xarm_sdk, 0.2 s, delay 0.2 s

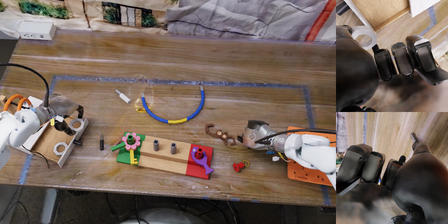R 533 -296 54, 46 -20 -87, -40 -92 0, 27, tips -1 -143 243, -1 -180 244, 9 -146 145, 33 -145 138, 48 -147 128. L 518 332 99, 0 1 -100, 99 -12 0, 48, tips -41 141 234, -40 200 233, -13 155 133, 7 158 128, 24 168 121. Camera -8 -32 1105, 51 4 -86, 8 -100 0
right.set_servo_cartesian([533.4, -295.8, 54.2, -179.9, -29.7, -23.4])
right.set_gripper_position(246)
right.move_thumb(-0.6, -142.9, 243.1)
right.move_index(-0.9, -180.3, 243.6)
right.move_middle(9.0, -145.7, 144.6)
right.move_ring(32.9, -145.4, 137.7)
right.move_little(48.2, -147.3, 128.2)
left.set_servo_cartesian([517.8, 331.8, 99.3, -179.8, -0.5, 83.3])
left.set_gripper_position(438)
left.move_thumb(-41.1, 140.5, 233.6)
left.move_index(-40.1, 199.9, 233.3)
left.move_middle(-13.0, 155.2, 133.2)
left.move_ring(7.2, 158.4, 128.1)
left.move_little(23.7, 168.3, 120.8)

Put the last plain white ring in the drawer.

right.set_servo_cartesian([533.5, -295.9, 54.1, -180.0, -29.8, -23.4])
right.set_gripper_position(263)
right.move_thumb(-0.4, -143.2, 243.0)
right.move_index(-0.7, -179.7, 243.4)
left.set_servo_cartesian([526.1, 379.5, 75.1, -180.3, -0.4, 90.8])
left.set_gripper_position(0)
left.move_middle(-12.9, 155.2, 133.3)
